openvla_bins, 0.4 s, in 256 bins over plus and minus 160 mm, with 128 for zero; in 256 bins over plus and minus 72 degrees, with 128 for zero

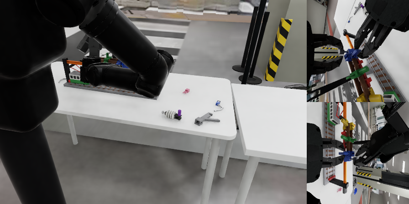R -187 -180 1085, 28 -25 93, 96 16 -25, 19. L -147 -242 1094, 52 48 71, -59 -41 70, 29. Camera 559, 1 -86 -50

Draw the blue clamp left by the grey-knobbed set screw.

128 128 128 128 128 128 72 128 128 129 128 128 128 96
